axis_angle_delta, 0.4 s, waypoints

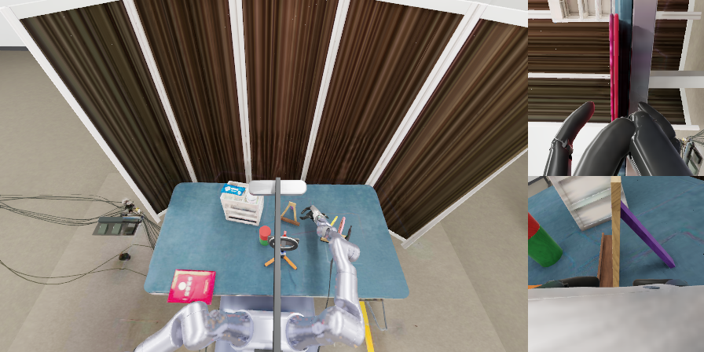R 586 -188 81, 15 87 -47, 89 -32 -31, 33, tips -14 96 115, -32 119 142, -31 74 86, -43 74 67, -58 71 57. L 114 371 3, 100 -1 -1, -1 0 -100, 44, tips 22 92 123, 45 124 144, 34 77 77, 47 83 63, 62 81 51. Camera -63 18 1289, 62 2 -79, 3 -100 0

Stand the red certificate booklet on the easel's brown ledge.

right position: 0.0 0.0 0.0; gripper: 3.7; thumb: 0.0 0.0 -0.1
left position: 2.1 0.1 0.1; rotation: 0.40 -0.40 -0.82 0.2; gripper: 4.1; thumb: 0.0 0.0 0.0
